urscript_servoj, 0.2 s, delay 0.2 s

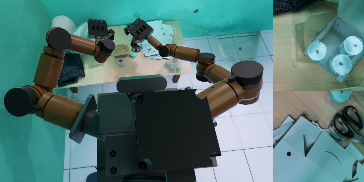R joints 153 -90 14 32 -74 -28 -45, 612 3 119, 8 15 -99, -100 -4 -9, 82, tips -93 -67 155, -126 -153 154, -102 -171 150, -37 -90 42, -19 -109 34. L joints -31 90 -145 85 -44 -92 73, 627 220 161, 7 6 -100, 77 64 9, 27, tips -93 77 146, -100 119 143, -62 119 143, -37 91 41, -19 109 33. Camera -281 27 1224, 39 -2 -92, -8 -100 -2
servoj([2.6745, -1.5703, 0.2473, 0.5540, -1.2865, -0.4864, -0.7909]) # right
rq_move(116) # right
set_thumb([-0.093, -0.067, 0.155]) # right
set_index([-0.126, -0.153, 0.154]) # right
set_middle([-0.102, -0.171, 0.150]) # right
set_ring([-0.037, -0.090, 0.042]) # right
set_little([-0.019, -0.109, 0.034]) # right
servoj([-0.5408, 1.5701, -2.5327, 1.4915, -0.7666, -1.6142, 1.2703]) # left
rq_move(209) # left
set_thumb([-0.093, 0.077, 0.146]) # left
set_index([-0.100, 0.119, 0.143]) # left
set_middle([-0.062, 0.119, 0.143]) # left
set_ring([-0.037, 0.091, 0.041]) # left
set_little([-0.019, 0.109, 0.033]) # left

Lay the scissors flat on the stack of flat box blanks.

servoj([2.6716, -1.5493, 0.2461, 0.5758, -1.2863, -0.4561, -0.8281]) # right
rq_move(117) # right
set_thumb([-0.093, -0.067, 0.154]) # right
set_index([-0.126, -0.152, 0.154]) # right
set_middle([-0.101, -0.171, 0.150]) # right
servoj([-0.5512, 1.5519, -2.5328, 1.5493, -0.7716, -1.6374, 1.2507]) # left
rq_move(212) # left
set_index([-0.101, 0.119, 0.144]) # left
set_middle([-0.062, 0.118, 0.143]) # left
set_ring([-0.037, 0.091, 0.042]) # left
set_little([-0.019, 0.110, 0.034]) # left
